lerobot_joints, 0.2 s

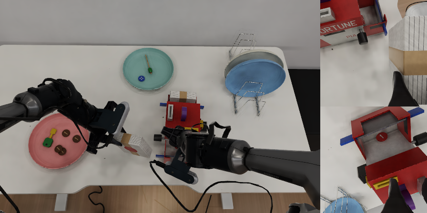R joints 57 94 -46 -39 35 -67, 233 -82 174, 43 2 -90, 38 90 20, 34. L joints -19 98 -51 -41 53 115, 235 97 180, -15 -51 -85, -95 30 -1, 28. Camera -2 1 854, 44 -2 -90, -1 -100 2
{"right_j1.pos": 57.4, "right_j2.pos": 94.1, "right_j3.pos": -45.5, "right_j4.pos": -39.3, "right_j5.pos": 35.3, "right_j6.pos": -67.5, "right_grip.pos": 34, "left_j1.pos": -19.4, "left_j2.pos": 97.9, "left_j3.pos": -51.3, "left_j4.pos": -40.7, "left_j5.pos": 52.5, "left_j6.pos": 115.3, "left_grip.pos": 28}

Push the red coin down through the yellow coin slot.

{"right_j1.pos": 58.8, "right_j2.pos": 98.5, "right_j3.pos": -44.2, "right_j4.pos": -43.9, "right_j5.pos": 33.1, "right_j6.pos": -68.4, "right_grip.pos": 34, "left_j1.pos": -19.4, "left_j2.pos": 97.9, "left_j3.pos": -51.3, "left_j4.pos": -40.7, "left_j5.pos": 52.5, "left_j6.pos": 115.3, "left_grip.pos": 17}
